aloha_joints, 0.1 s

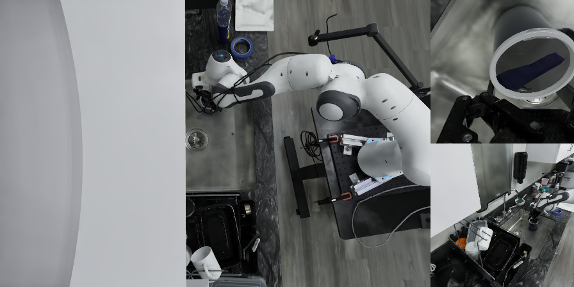R joints -47 75 20 -62 2 139 -82, 671 -386 -57, 27 21 -94, -61 79 0, 88. Camera 667 31 1205, -1 -18 -98, -99 15 -1
[-0.818, 1.308, 0.341, -1.078, 0.027, 2.424, -1.434, 1.00]

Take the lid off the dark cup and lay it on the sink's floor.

[-0.818, 1.306, 0.341, -1.083, 0.027, 2.430, -1.435, 0.95]
